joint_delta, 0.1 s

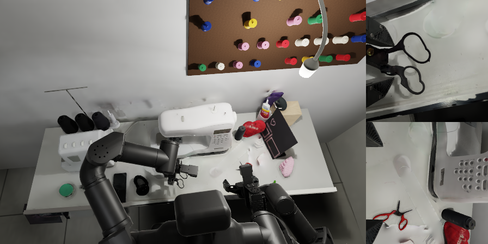R joints 29 -43 -21 -158 -121 63 -81, 268 -224 167, 56 8 -83, 15 -99 1, 108. L joints -111 26 -121 -127 76 63 -11, 308 91 91, 0 -1 -100, -98 21 0, 54. Camera 20 45 1293, 45 -2 -89, -5 -100 -1

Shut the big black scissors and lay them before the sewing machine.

L508443484499425467458460
